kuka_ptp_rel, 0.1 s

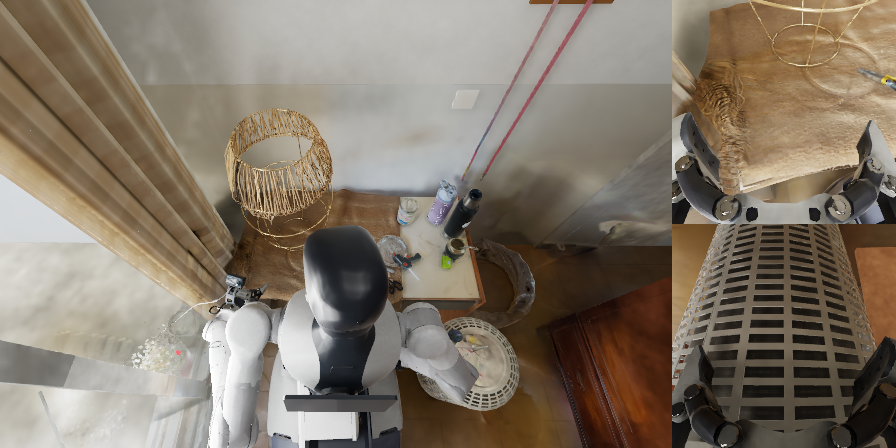R joints -120 -54 54 -72 -124 -21 49, 7 -410 -307, 0 -45 -89, 100 0 1, 126. L joints 155 -84 -122 -131 68 -36 2, 247 343 150, 92 -26 -29, -27 -96 0, 126. Camera -196 -3 1348, 50 1 -86, 1 -100 -1

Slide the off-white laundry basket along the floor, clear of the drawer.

R: PTP_REL {A1 0.11, A2 0.89, A3 0.25, A4 1.21, A5 0.01, A6 0.43, A7 -1.46}
